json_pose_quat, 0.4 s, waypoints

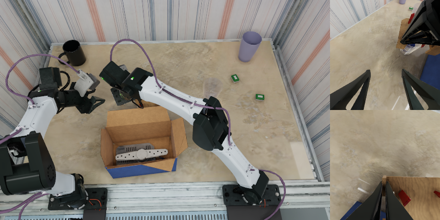R 359 141 141, 48 21 -85, 41 -91 1, 7. L 343 245 156, 49 -59 -65, -77 -64 0, 60. Camera -169 -2 936, 50 0 -87, -2 -100 -1
{"right": {"position": [0.359, 0.141, 0.141], "rotation": [0.055, -0.940, -0.204, -0.268], "gripper": 0.007}, "left": {"position": [0.343, 0.245, 0.156], "rotation": [0.180, 0.823, -0.382, 0.381], "gripper": 0.060}}

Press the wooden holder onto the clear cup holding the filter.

{"right": {"position": [0.358, 0.139, 0.130], "rotation": [0.050, -0.941, -0.206, -0.263], "gripper": 0.000}, "left": {"position": [0.342, 0.245, 0.155], "rotation": [0.180, 0.823, -0.382, 0.380]}}
